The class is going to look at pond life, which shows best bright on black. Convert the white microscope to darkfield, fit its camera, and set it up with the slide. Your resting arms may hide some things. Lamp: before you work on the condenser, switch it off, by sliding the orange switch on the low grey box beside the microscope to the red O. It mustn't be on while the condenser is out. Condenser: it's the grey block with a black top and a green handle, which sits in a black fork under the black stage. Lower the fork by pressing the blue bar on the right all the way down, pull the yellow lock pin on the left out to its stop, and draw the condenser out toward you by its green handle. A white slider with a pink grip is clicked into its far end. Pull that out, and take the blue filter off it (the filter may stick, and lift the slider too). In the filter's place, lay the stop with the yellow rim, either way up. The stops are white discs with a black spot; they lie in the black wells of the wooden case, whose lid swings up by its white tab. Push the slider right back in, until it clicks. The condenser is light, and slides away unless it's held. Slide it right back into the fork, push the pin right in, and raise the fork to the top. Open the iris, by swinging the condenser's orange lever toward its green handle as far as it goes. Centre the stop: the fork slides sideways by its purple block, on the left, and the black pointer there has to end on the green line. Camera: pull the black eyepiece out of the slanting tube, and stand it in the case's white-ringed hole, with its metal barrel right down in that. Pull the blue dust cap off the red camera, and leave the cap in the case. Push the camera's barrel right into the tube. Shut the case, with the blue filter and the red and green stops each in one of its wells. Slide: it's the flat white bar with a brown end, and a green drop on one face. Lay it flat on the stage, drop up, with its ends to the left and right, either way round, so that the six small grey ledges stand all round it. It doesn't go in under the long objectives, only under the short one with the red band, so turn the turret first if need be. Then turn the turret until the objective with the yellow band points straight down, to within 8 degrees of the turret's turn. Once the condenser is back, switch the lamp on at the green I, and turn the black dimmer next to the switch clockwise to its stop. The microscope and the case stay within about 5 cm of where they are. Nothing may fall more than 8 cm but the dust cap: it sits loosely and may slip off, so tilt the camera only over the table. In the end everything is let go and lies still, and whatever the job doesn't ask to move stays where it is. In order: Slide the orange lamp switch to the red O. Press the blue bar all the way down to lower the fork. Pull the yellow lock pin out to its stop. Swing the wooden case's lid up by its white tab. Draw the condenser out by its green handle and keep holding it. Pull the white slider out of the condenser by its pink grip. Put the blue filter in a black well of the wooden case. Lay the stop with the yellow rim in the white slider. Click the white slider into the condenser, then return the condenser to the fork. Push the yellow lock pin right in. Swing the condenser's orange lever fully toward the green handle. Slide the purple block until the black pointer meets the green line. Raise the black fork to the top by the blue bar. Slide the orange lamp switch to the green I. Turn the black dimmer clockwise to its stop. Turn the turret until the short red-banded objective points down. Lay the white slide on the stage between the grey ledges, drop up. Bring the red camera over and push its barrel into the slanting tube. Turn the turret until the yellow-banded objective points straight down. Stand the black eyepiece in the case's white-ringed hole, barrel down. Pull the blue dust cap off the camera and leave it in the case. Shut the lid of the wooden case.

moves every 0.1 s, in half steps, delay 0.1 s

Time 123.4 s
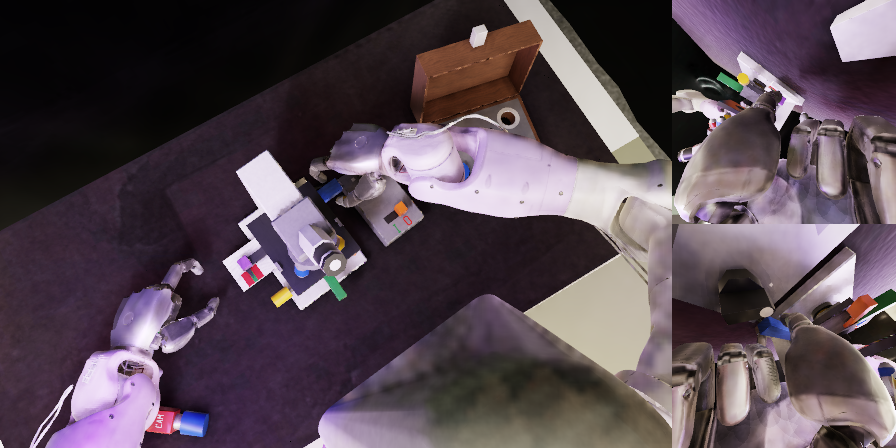C578 R496726315474594479560499420036e606669290 L431728264547583529457493590047e422635177

L323520376464520555500e496448478
L385504414476510534500e499468484
L455500466491504513500e500488493
L492500494
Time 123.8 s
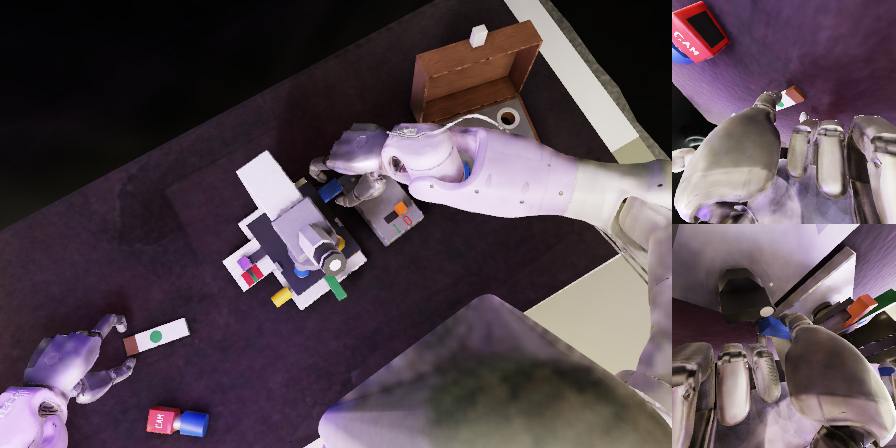C578 R496726315474594479560499420036e606669290 L405730246524597509467499594047e421627174

hold
hold
hold
R500500500500500500472
R500500500500500500472
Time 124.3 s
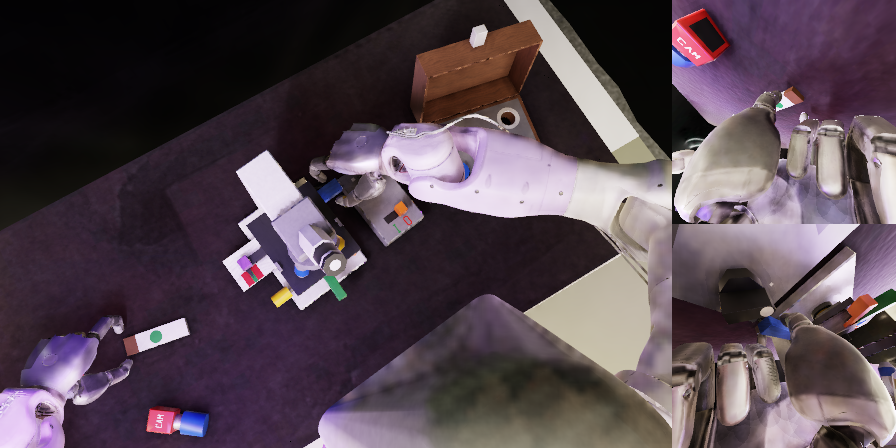C578 R496726315474594480560500420029e606669290 L406730246524597509468499595047e421627174

R501500498500500500489
R501500498500500500489
R500500500500500500489
R500490500
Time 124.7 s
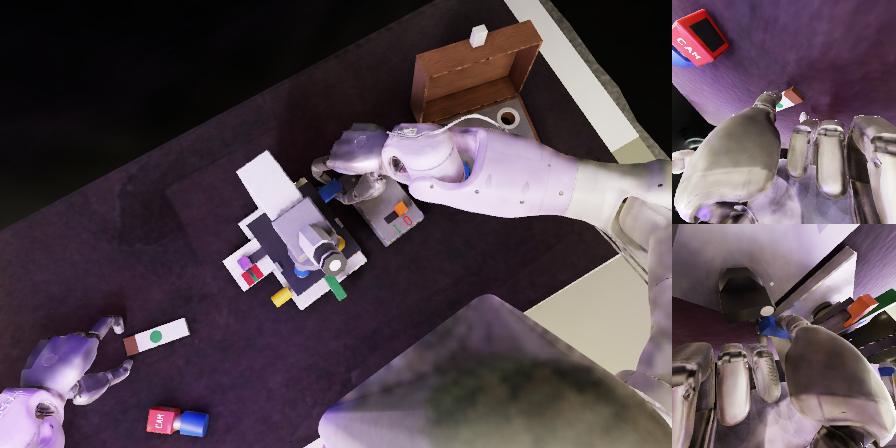C578 R496726315474594480560500420022e606669290 L406730246524597509468500595047e421627174

R500478500
R500472500
R500474500
R500478500
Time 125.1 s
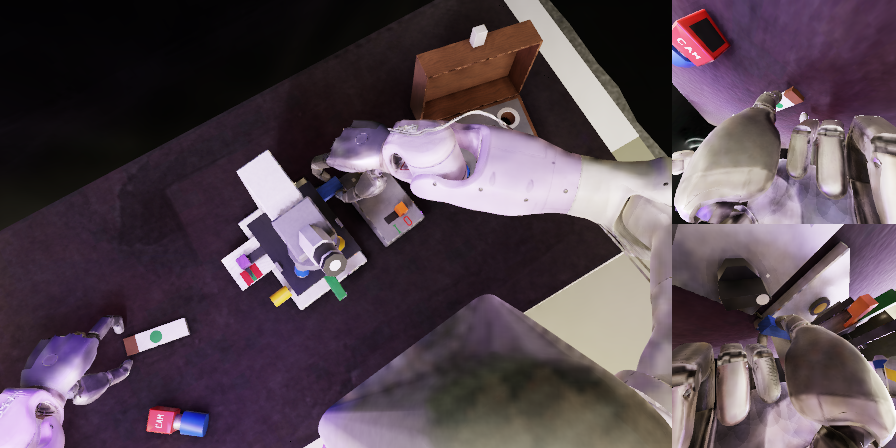C578 R496722315474594480560500420022e607668291 L406730246524597509468500595047e421627174

R500482500
R500490500
hold
hold
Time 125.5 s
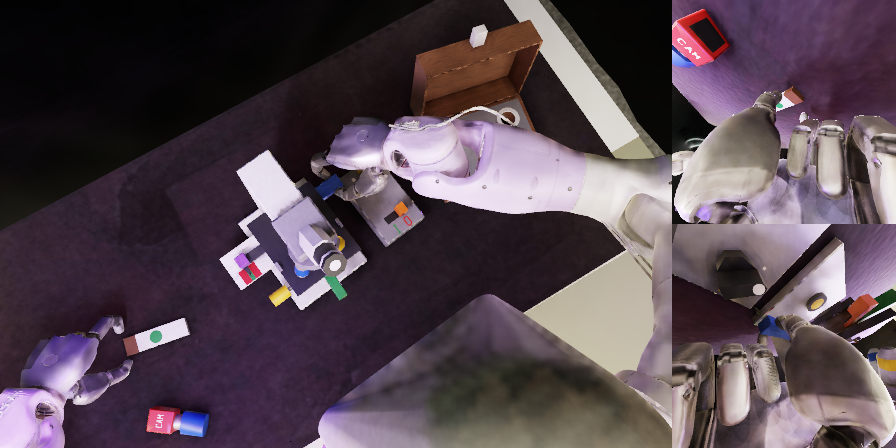C578 R496720315474594480560500420022e607667291 L406730246524597509468500595047e421627174

hold
R500498500500502500518
R500498500500502500518
R498500499500500500512
hold
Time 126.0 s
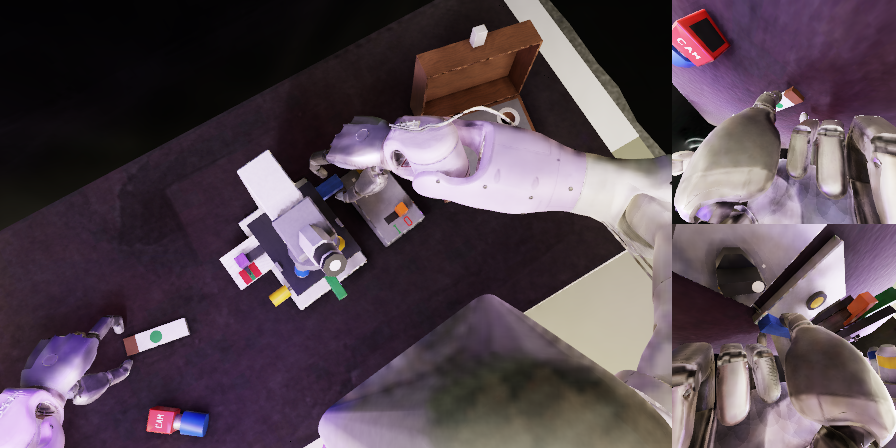C578 R496719315473594480560500420035e607667291 L406730246524597509468500595047e421627174

hold
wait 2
R503490502
R507478505
R507484505
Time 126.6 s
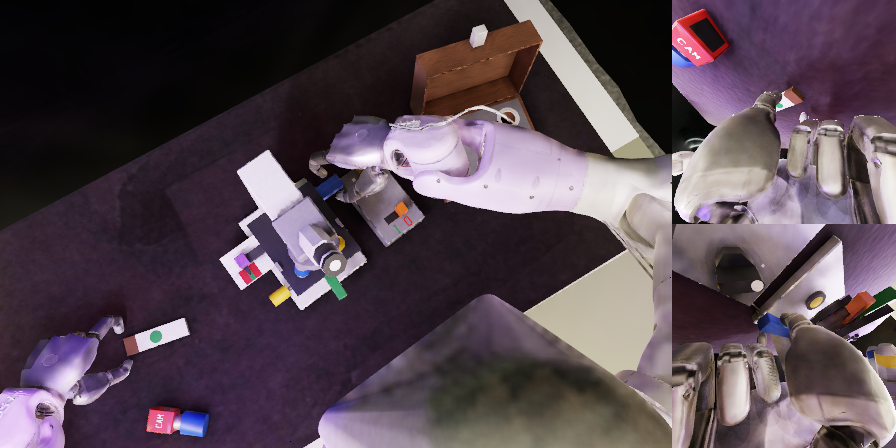C578 R497718315474594480560500420035e608666291 L406730246524597509468500595047e421627174

R503496502
hold
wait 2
R534488521494502498500e521488498
R606454565485506497500e569462490
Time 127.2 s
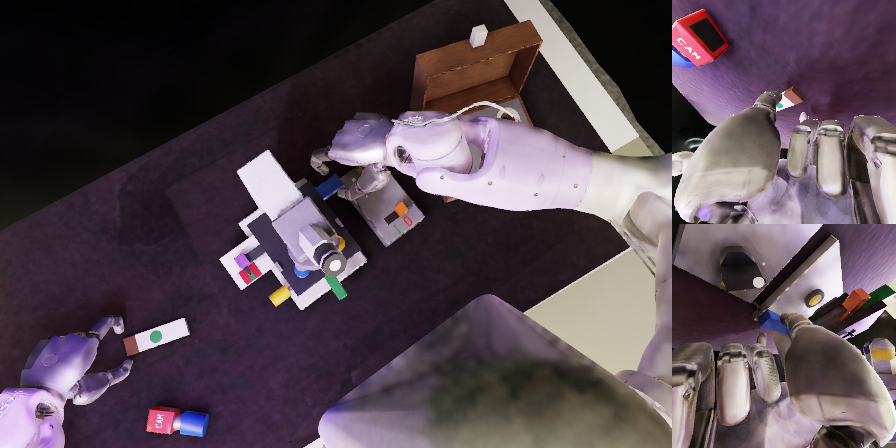C578 R498716316474594479560499420035e610664291 L406730246524597509468500595047e421627174

R659418587482510497500e599438477
R633422564487508498500e579444478
R558464526493502500500e534474490
R510494502
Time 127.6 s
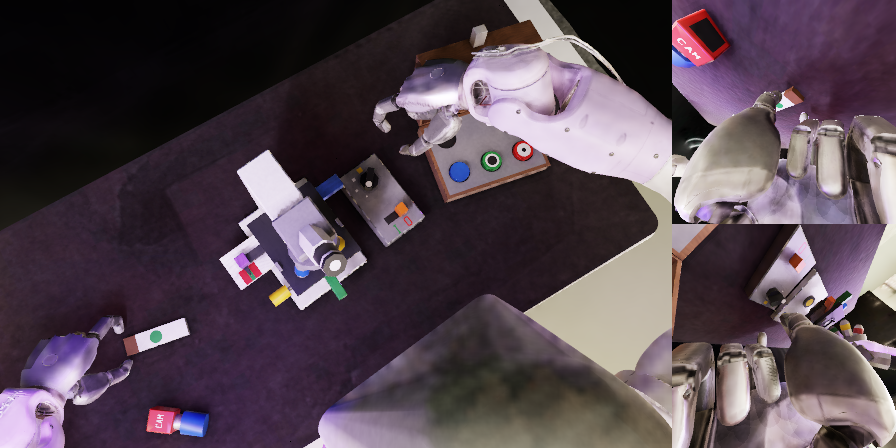C578 R523702330474592471556490418035e624656288 L406730246524597509468500595047e421627174

hold
R500500500
hold
R502508494496502499500e502504497
R507526476480508501500e504514491
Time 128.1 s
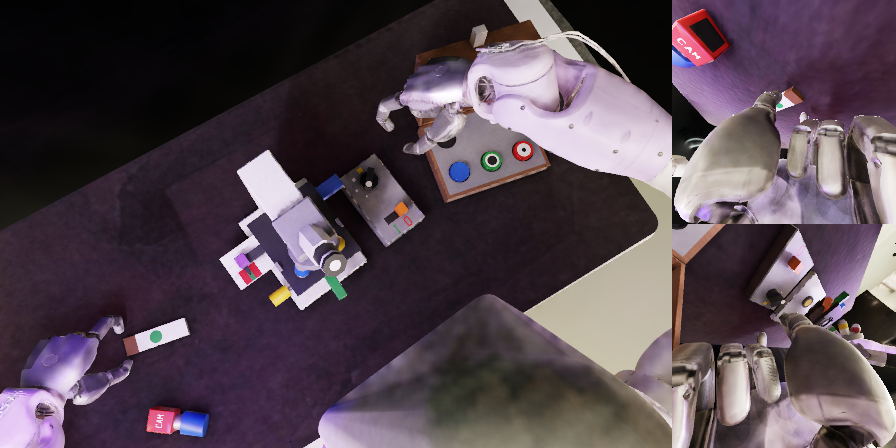C578 R524702329474591469556489418035e625656287 L406730246524597509468500595047e421627174

R515546452459514503500e509526480
R523558433444520502500e512534469
R530562423437522499500e515538464
R534558424437522499500e518534461
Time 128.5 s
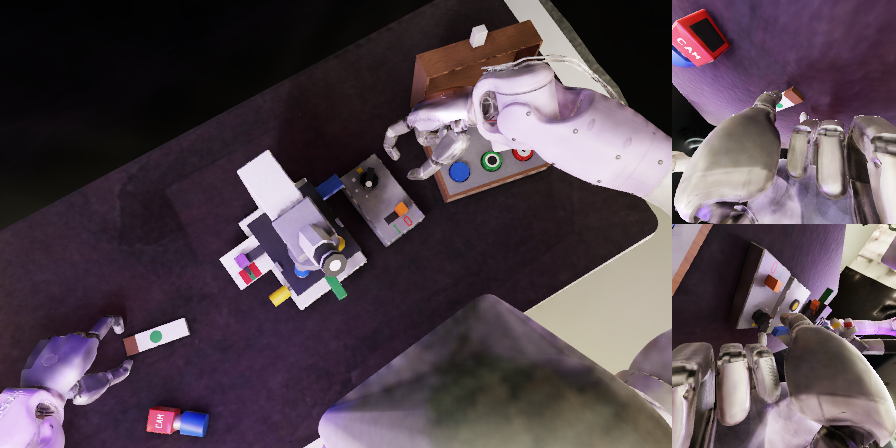C578 R527712318467577445547462420035e627661283 L406730246524597509468500595047e421627174

R534546431441520500500e518528461
R529532445454516499500e516520467
R520518465473510500500e511512478
R509508487490502500500e504506491
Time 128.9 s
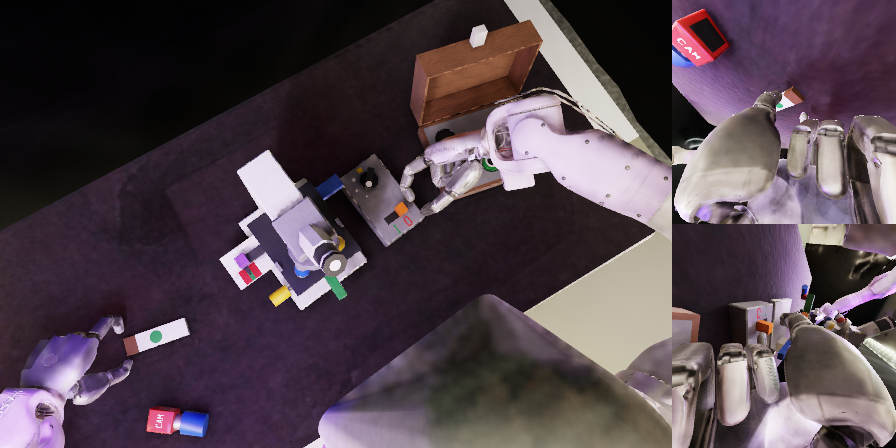C578 R534720305458550425537433435035e630666276 L406730246524597509468500595047e421627174

hold
hold
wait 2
R493500495
R489500492
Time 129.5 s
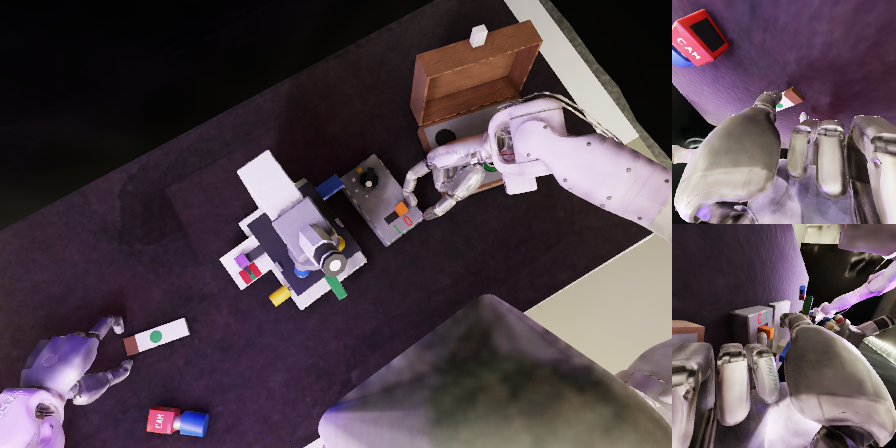C578 R534720304458549424537433436035e630667275 L406730246524597509468500595047e421627174

R489500492
R492500494
R492500494
R492500494
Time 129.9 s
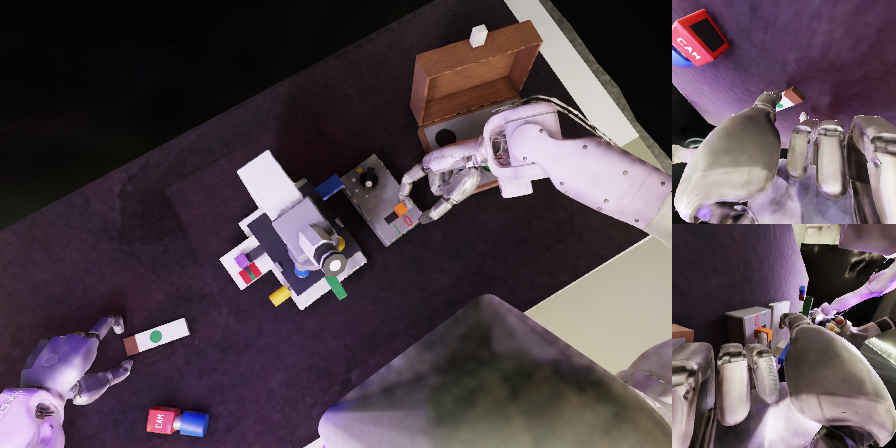C578 R532720303458550424537433436035e630667275 L406730246524597509468500595047e421627174

R492500494
R492500494
R493500495
R493500495
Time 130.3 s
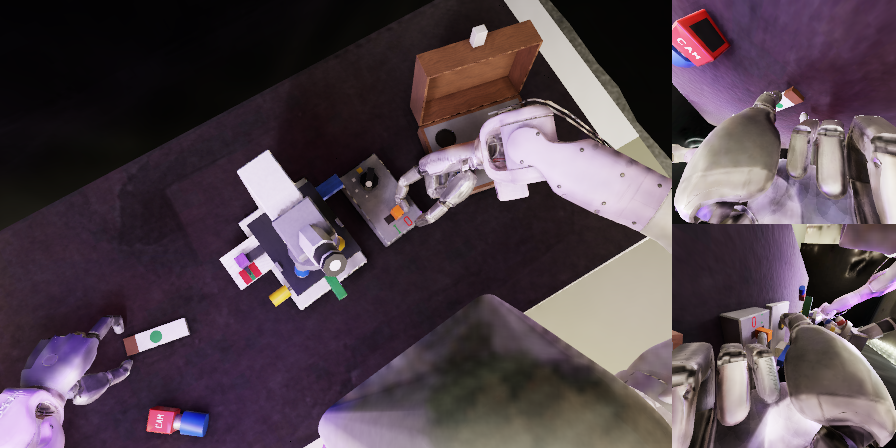C578 R530720302458550424537433436036e629668274 L406730246524597509468500595047e421627174

R492500497
R492500497
R493500495e501494506
R492500494e501494506
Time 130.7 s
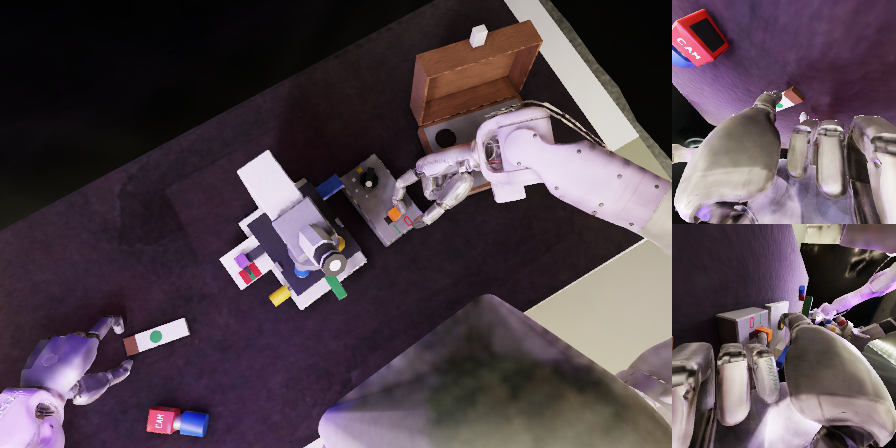C578 R529721301458549424537432436035e629668275 L406730246524597509468500595047e421627174

R495498497
R495498497
R493500495
R495500497
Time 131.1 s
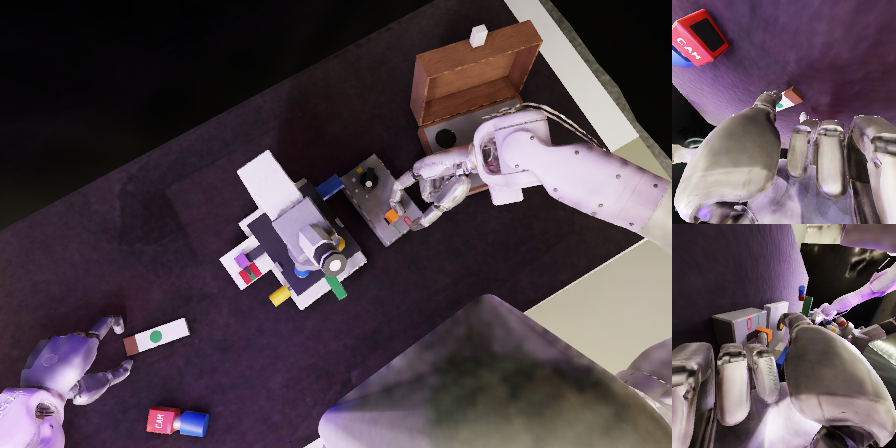C578 R528720300458550424537433436036e629668275 L406730246524597509468500595047e421627174

hold
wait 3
R506496509
R512492518
R513492519
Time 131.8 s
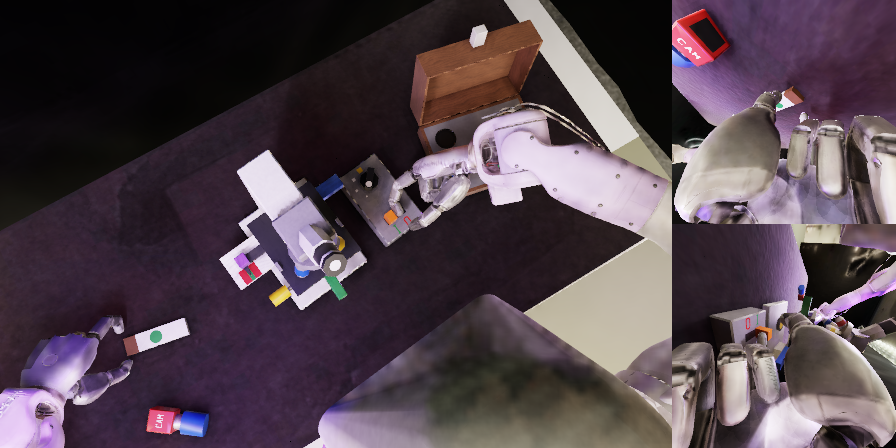C578 R528720301458549424537433436036e629668275 L406730246524597509468500595047e421627174

R508484510
R504474505
R505472503
R505474503
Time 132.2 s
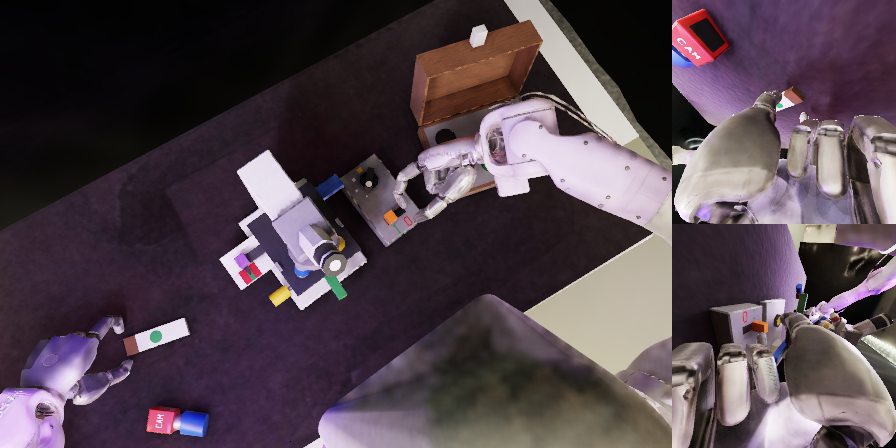C578 R530716303458549424537433436036e630666276 L406730246524597509468500595047e421627174

R504474505
R504472505
R504472505
R505482503
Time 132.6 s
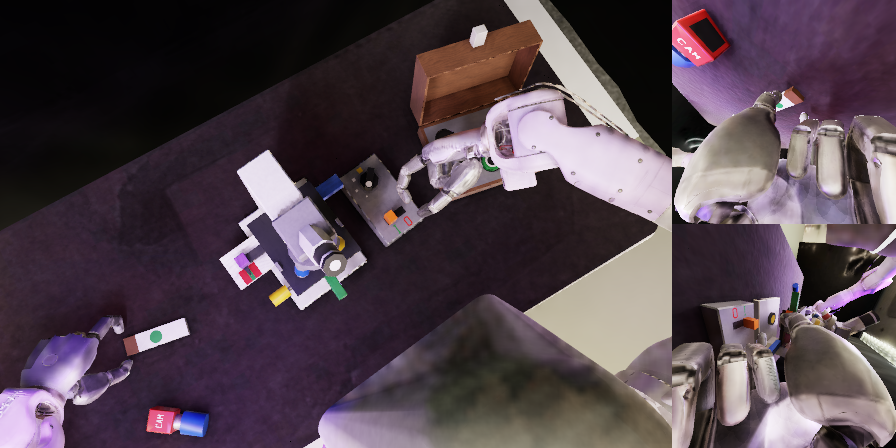C578 R530709304458549424537433436036e631663277 L406730246524597509468500595047e421627174

R503494502
hold
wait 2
R490504515504504505500e496508499
R464514548513516516500e480532498
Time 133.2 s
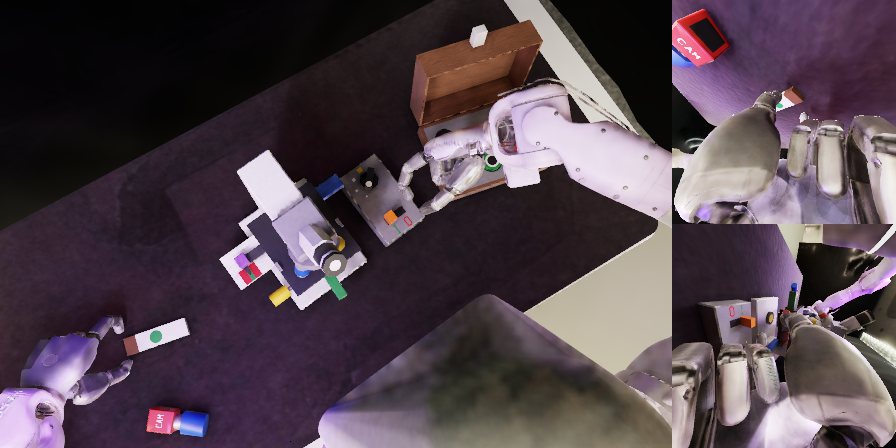C578 R530709305457550425537434435036e630664277 L406730246524597509468500595047e421627174

R440524578524524529500e461556492
R431528584529524535500e450564491
R439526569527518531500e450558491
R460518540519510521500e463538493
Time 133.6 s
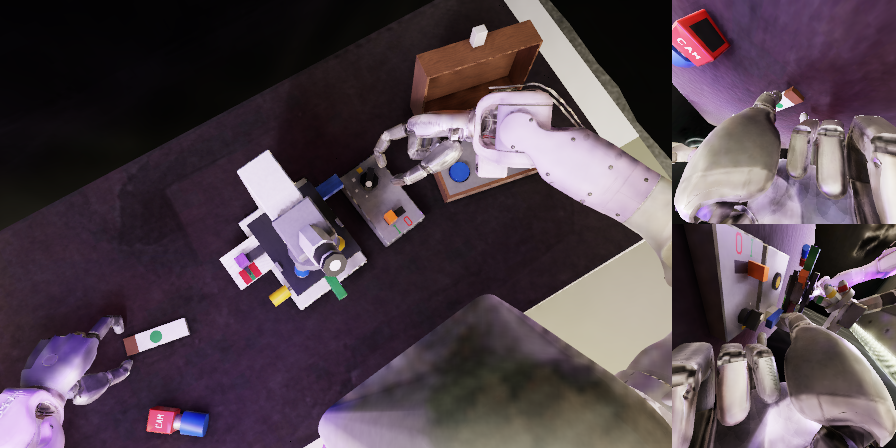C578 R517714322435550444537457418036e624673276 L406730246524597509468500595047e421627174

R484506513509504509500e485516497
hold
hold
hold
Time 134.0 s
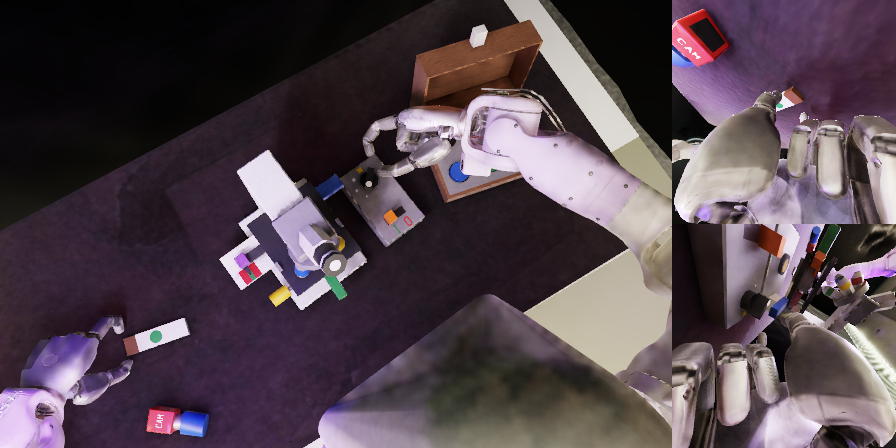C578 R515715323432550447537461416036e620677275 L406730246524597509468500595047e421627174

hold
R496508492
R492514484
R491518479
R494510488
R494510488
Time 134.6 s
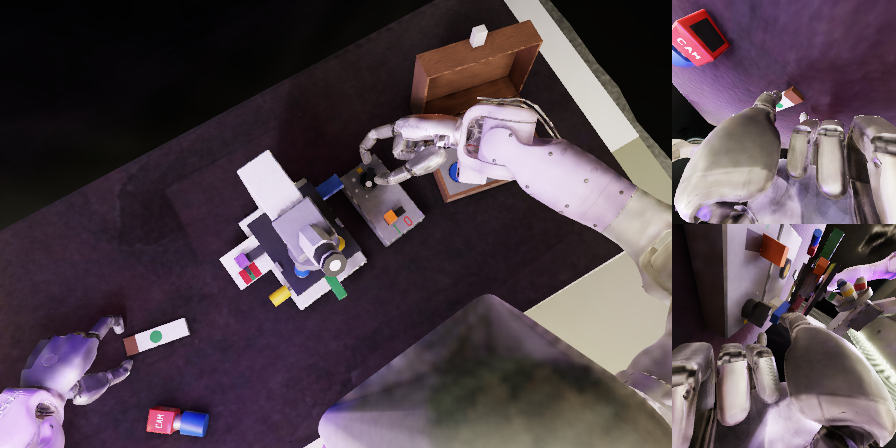C578 R514718320432550447537461416036e620678274 L406730246524597509468500595047e421627174

R493514483
R491518479
R492514484
R505506496
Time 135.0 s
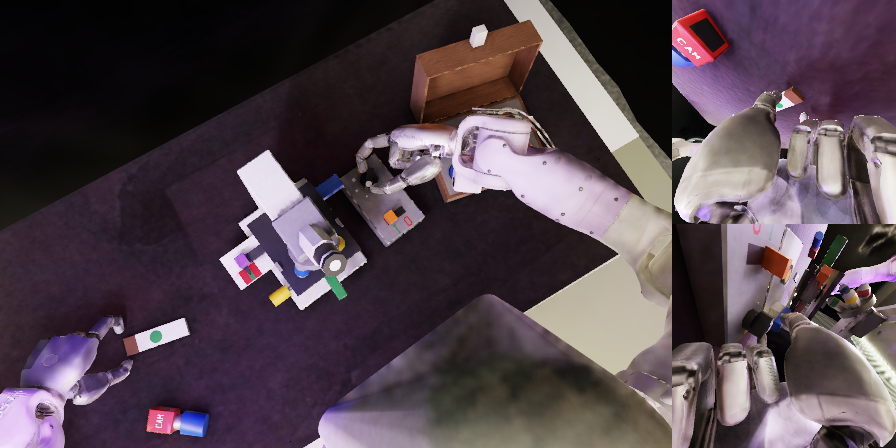C578 R512720317432550447537461416036e620679272 L406730246524597509468500595047e421627174

R515500506
R518498505
R519500501
R514500500
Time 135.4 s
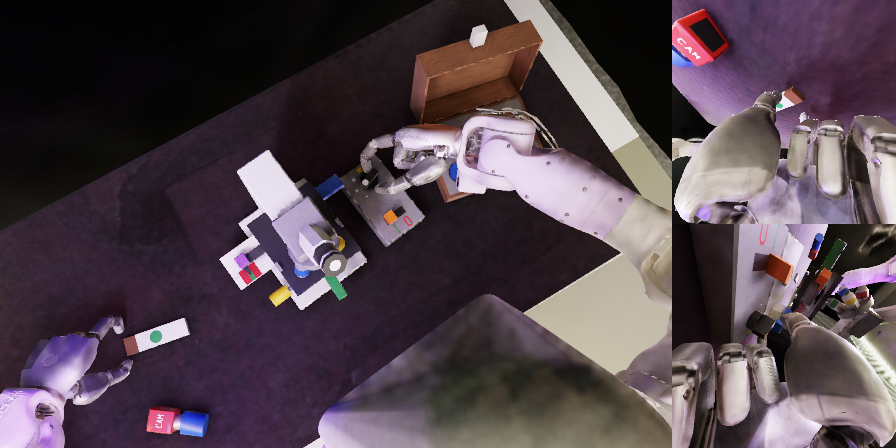C578 R516721318432550447537461416036e622678272 L406730246524597509468500595047e421627174

R511500498
R512500496
R512500496
R508500496
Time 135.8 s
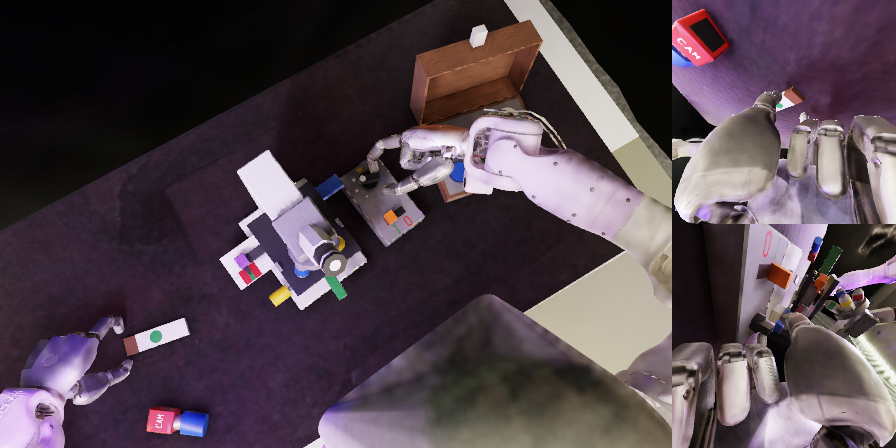C578 R518721317432550447537461416036e624677272 L406730246524597509468500595047e421627174

R506500495
R506500492
R506500492
R506498495
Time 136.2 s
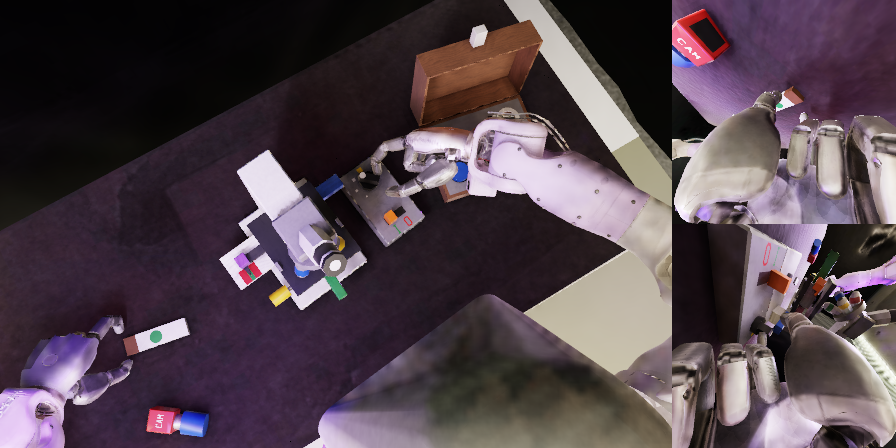C578 R519721316432550447537461416036e625676271 L406730246524597509468500595047e421627174

R505498496
R502500494
R501500491
R503498492
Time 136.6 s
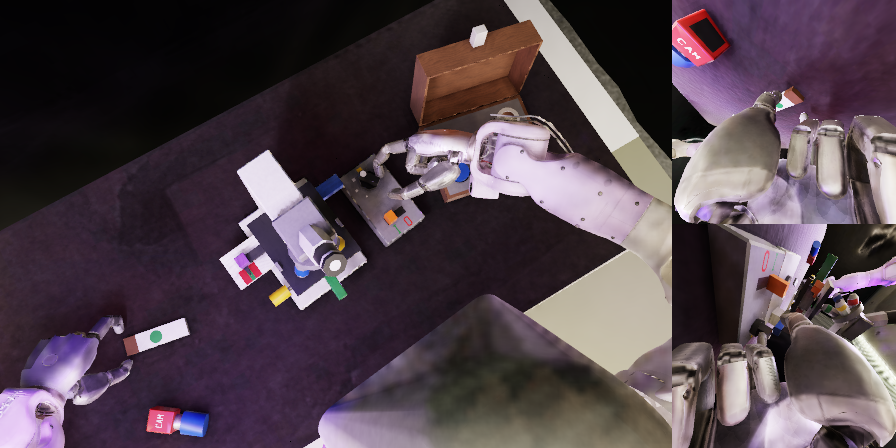C578 R520721315432550447537461416036e626675271 L406730246524597509468500595047e421627174

R503500492
R503500492
R502500494
R499500494
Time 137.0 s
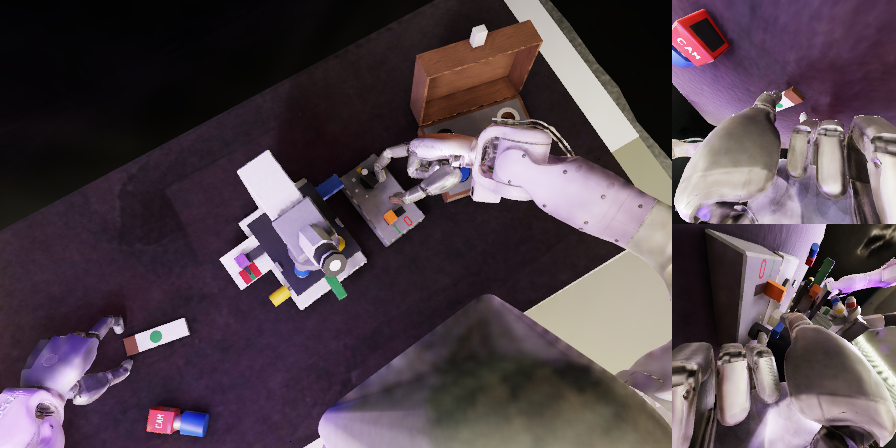C578 R521721313432550447537461416036e627675270 L406730246524597509468500595047e421627174

R499500494
R500500493
R499500494
hold
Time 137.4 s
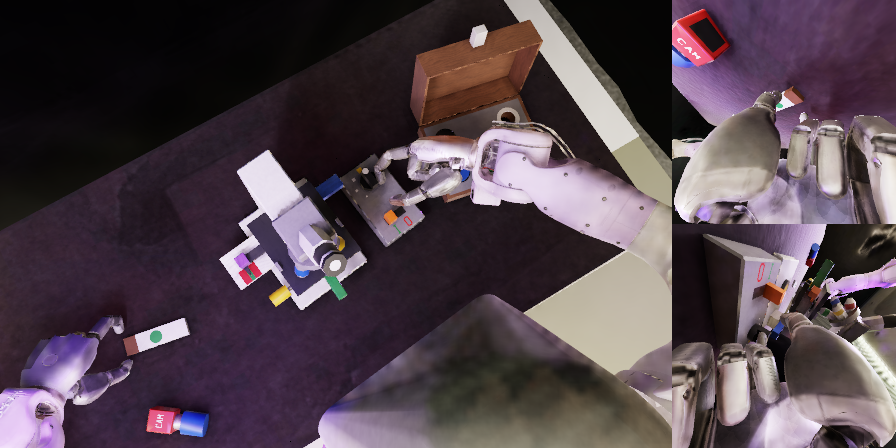C578 R521721313432550447537461415036e628674270 L406730246524597509468500595047e421627174

hold
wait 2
R506496502499500502540
R510494507499500502540
R510494507500498500534
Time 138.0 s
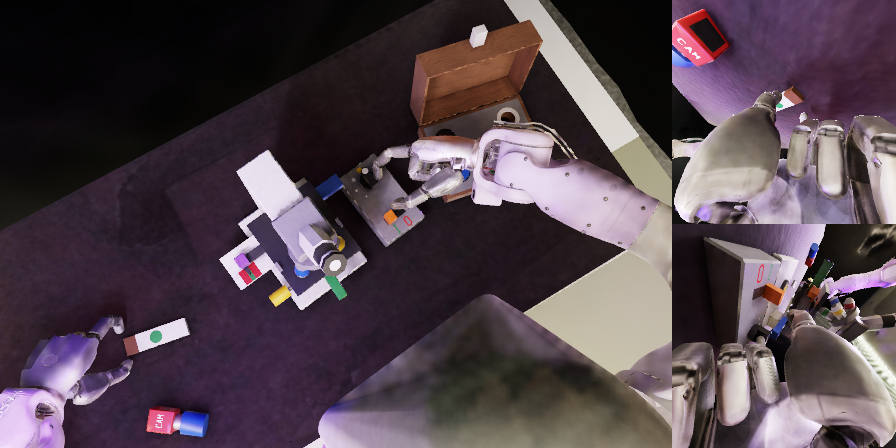C578 R521721313431550447537461416064e628674270 L406730246524597509468500595047e421627174

R510496507500500500516
R509494509500500500508
R507496505
R507486505
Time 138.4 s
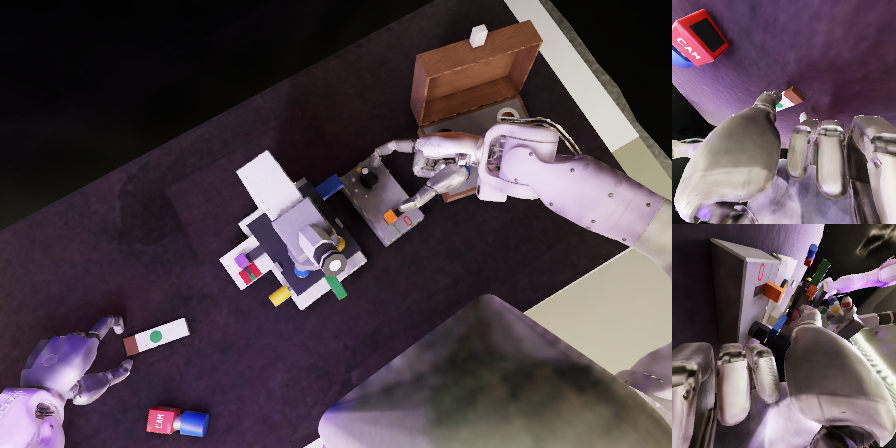C578 R523720314432550447537461416088e629673270 L406730246524597509468500595047e421627174

R508478506
R510476507
R507484505
R503494502
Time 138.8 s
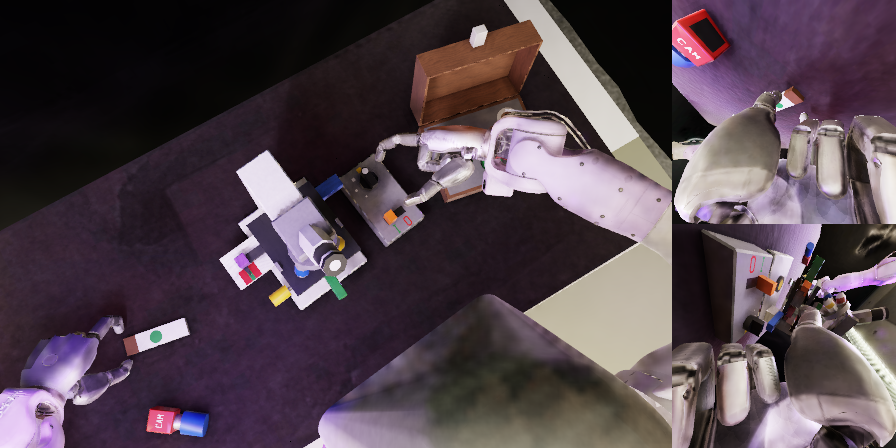C578 R525715315432550447538461416088e631670271 L406730246524597509468500595047e421627174

hold
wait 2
R489494492508496506500e499500502
R458476463528484520500e495504504
R430452422549468535500e490506503
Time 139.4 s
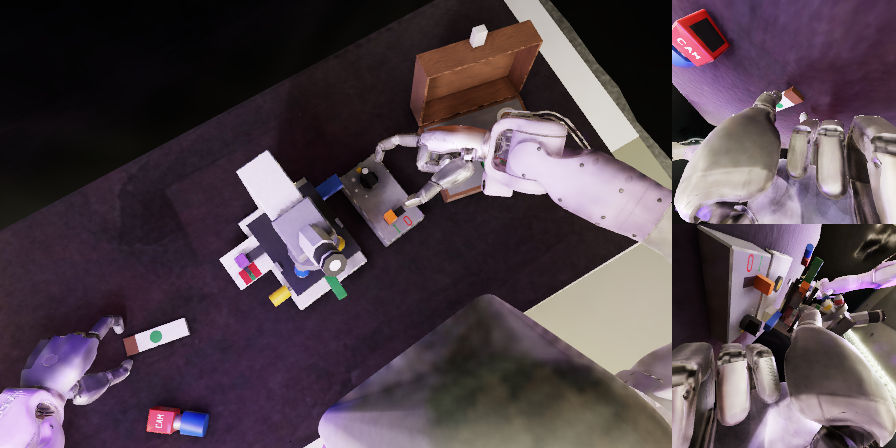C578 R522714313432550447542468415088e631670271 L406730246524597509468500595047e421627174

R426438387559456544500e489508505
R443442379554456545500e489506505
R469460412534468531500e493504503
R489484463514488512500e497502500
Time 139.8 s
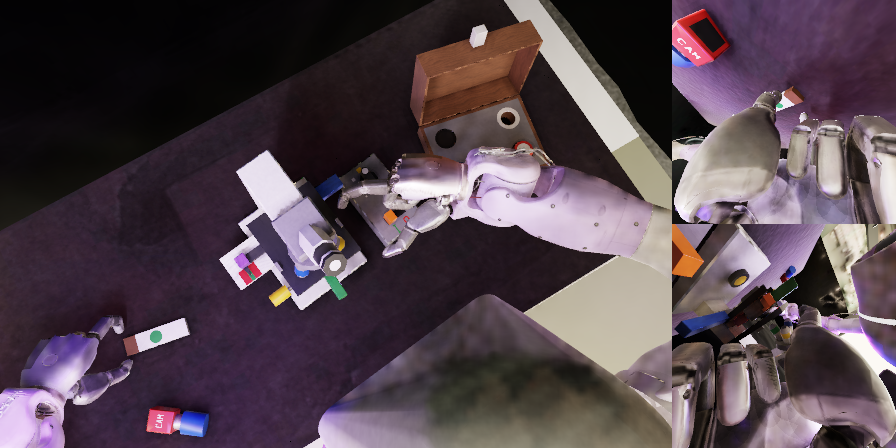C578 R509702289432550446569518430088e629672272 L406730246524597509468500595047e421627174

R497496493
hold
hold
hold
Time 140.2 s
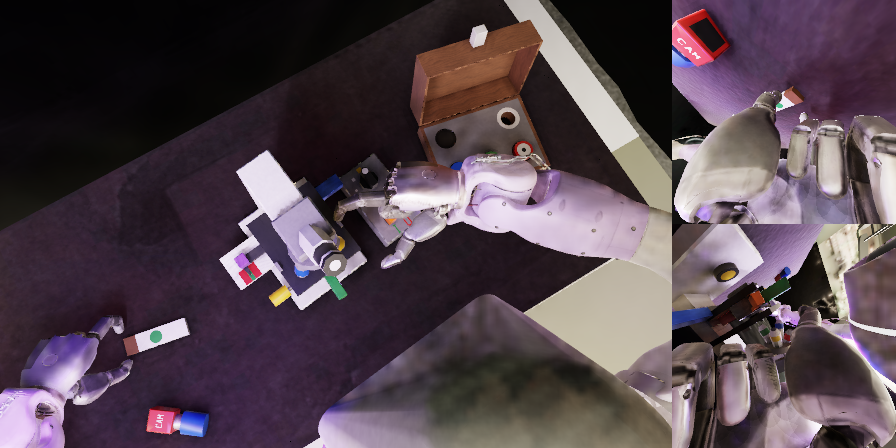C578 R509702288432550446569519430088e629672272 L406730246524597509468500595047e421627174

R494504491
R488508482
R492506484
R492506484
R488510479
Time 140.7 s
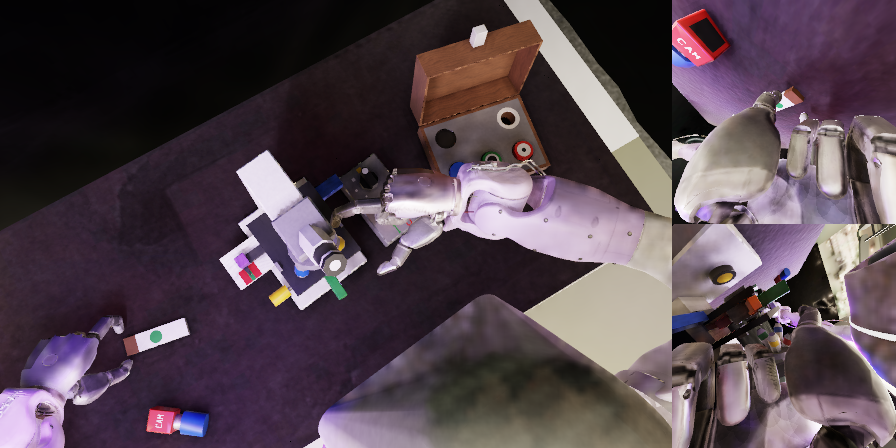C578 R507703286432550447569519430088e628673271 L406730246524597509468500595047e421627174

R492506484
R492504487
R492506484
R503500482
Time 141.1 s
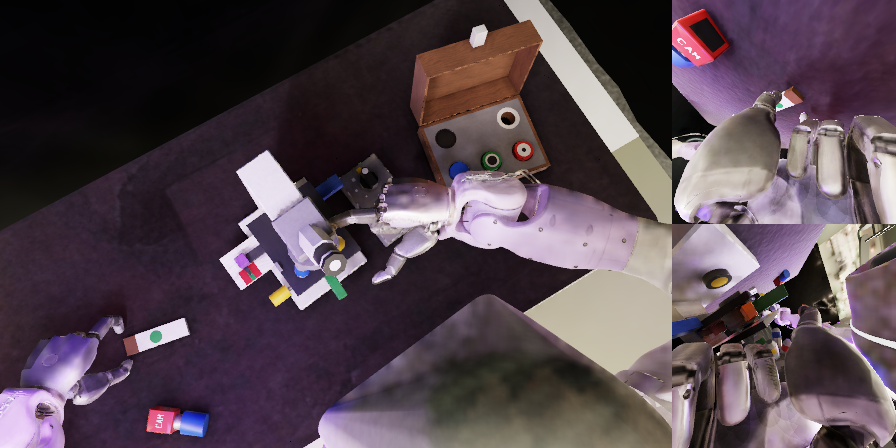C578 R505705282432550447569519430088e628674270 L406730246524597509468500595047e421627174

R516492484
R518492488
R514492488
R513492485
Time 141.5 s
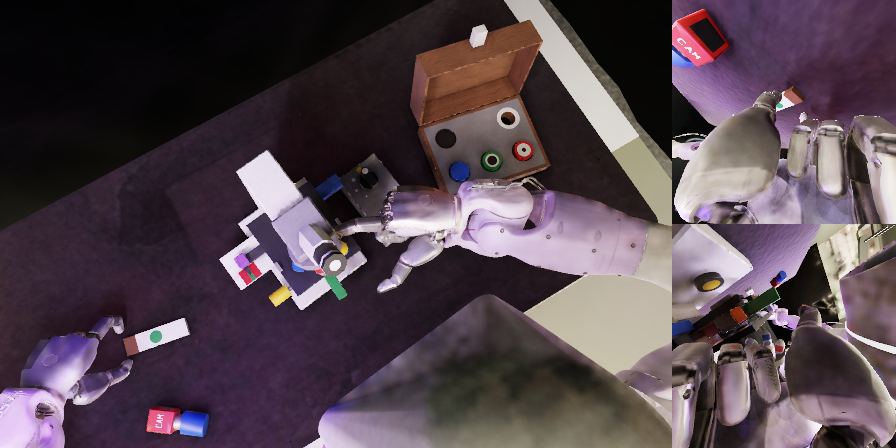C578 R508703279432550447569519430088e630672269 L406730246524597509468500595047e421627174

R512492486
R510494490
R506494487
R505496486
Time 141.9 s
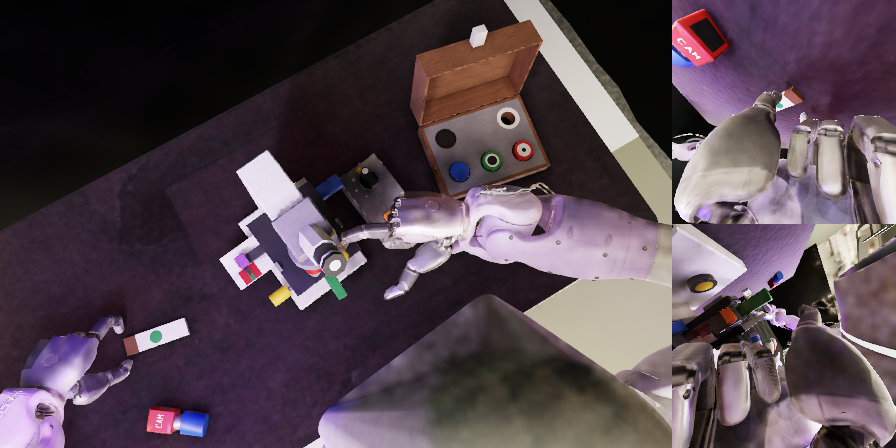C578 R510702276432550447569519430088e633669269 L406730246524597509468500595047e421627174

R504496488
R502496490e504488508
R502496490e504488508
R501496491
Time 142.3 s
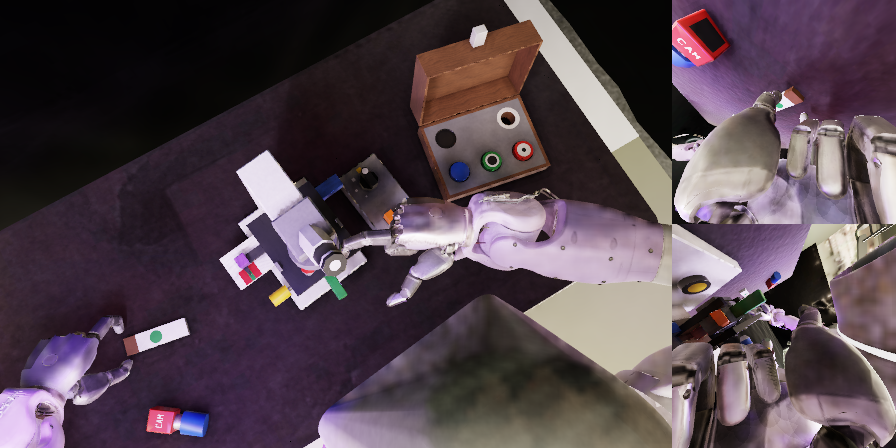C578 R511701274432550447569519430088e634667270 L406730246524597509468500595047e421627174

R501496496
R499498494
R500498493
R499496492
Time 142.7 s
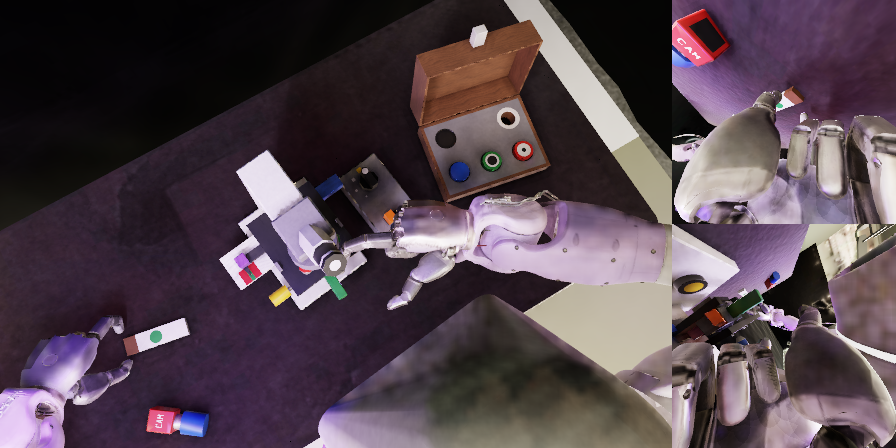C578 R511701273432550447569519430088e634667270 L406730246524597509468500595047e421627174

R499496492
R499498492
R499498492
R499498492
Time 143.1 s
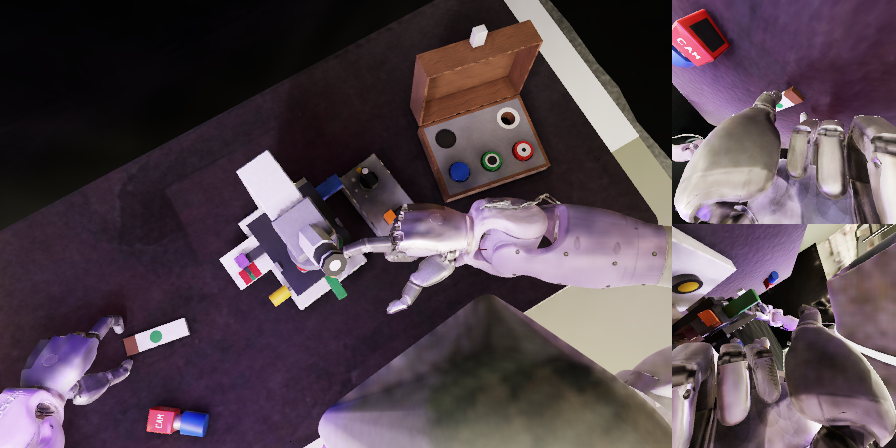C578 R511700271432550447569519430088e635667270 L406730246524597509468500595047e421627174

R500498493
R500498493
R497498493
R497498493
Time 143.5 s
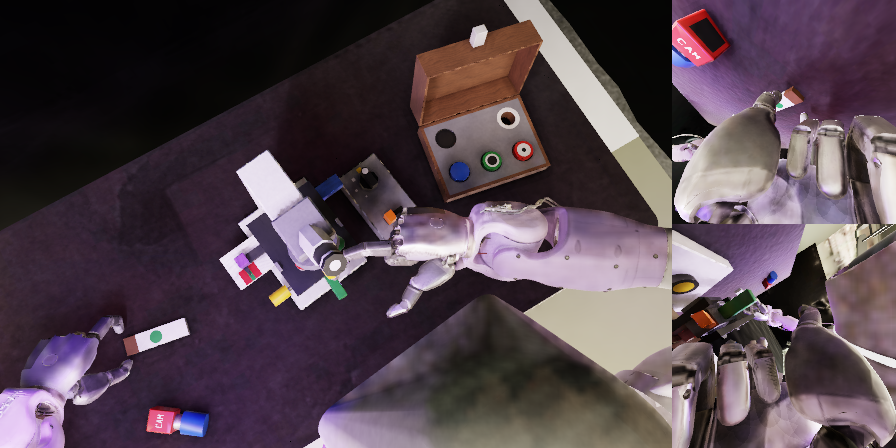C578 R510700270432550447569519430088e635666269 L406730246524597509468500595047e421627174

R499500494
hold
hold
hold
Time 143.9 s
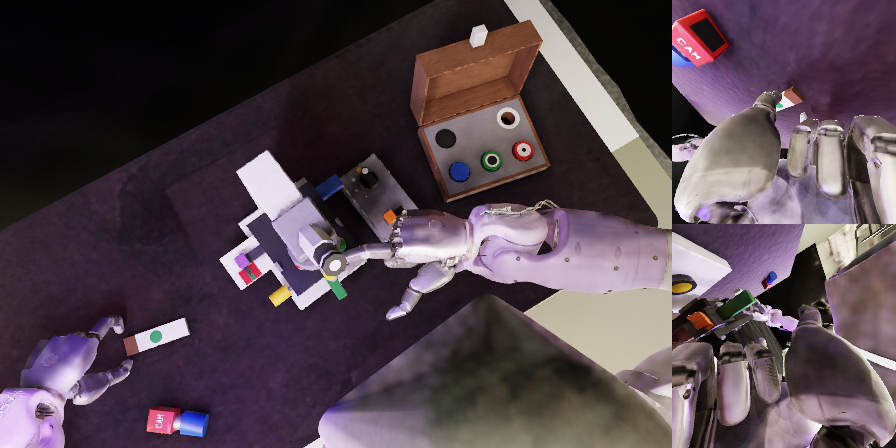C578 R510700269432550447569519430088e635667269 L406730246524597509468500595047e422628175

hold
L502510501501498496500e500510510
L507532505505498486500e502534526
L511536505506500485500e502540528
L509520501501502491500e502522514
L503504502
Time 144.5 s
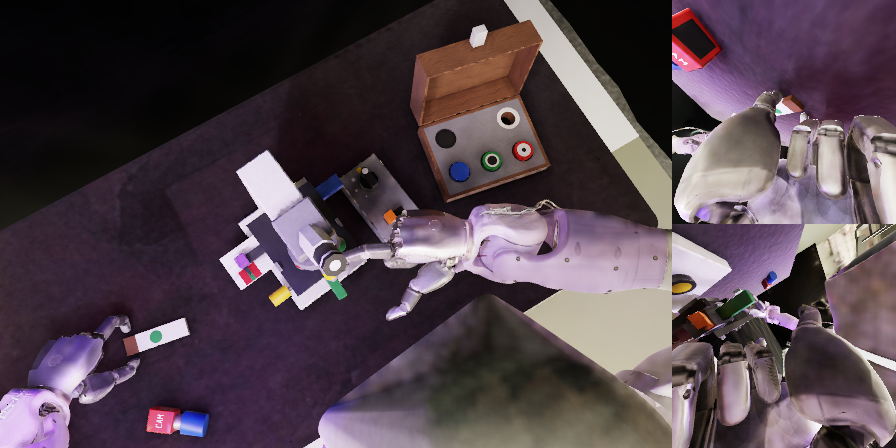C578 R510700269432550447569519430088e635667269 L407736247532594511467500594047e422632178

hold
hold
hold
L500500500500500500467
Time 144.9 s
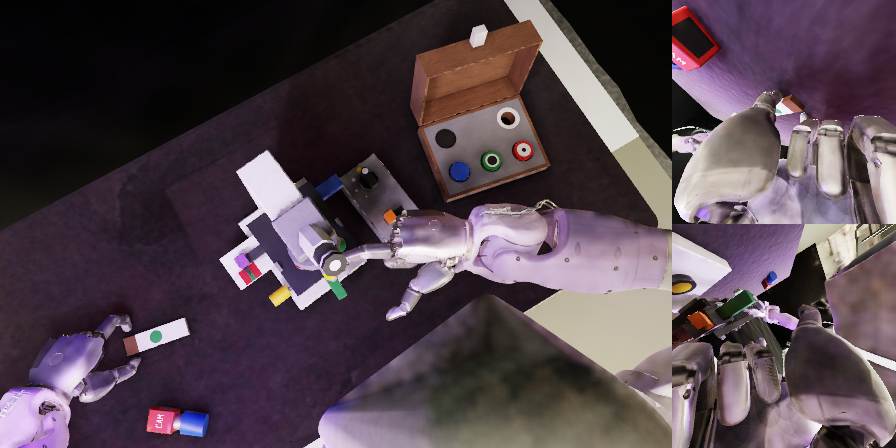C578 R510700269432550447569519430088e635667269 L407736247532594511467500594047e422633178

L500500500500500500467
L500500500500500500488
L500500500500500500491
L500500500500500500491
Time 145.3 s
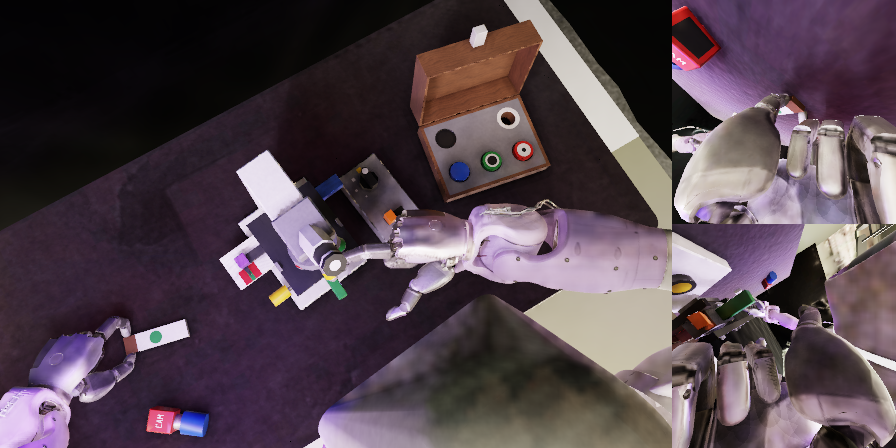C578 R510700269432550447569519430088e635666269 L407736247532594511467500594027e422633178

L500500500500500500491
R508498510 L500496500
R513494519 L500492500
R517496524 L497488500
R518496523 L498488499
R518496523 L500490500
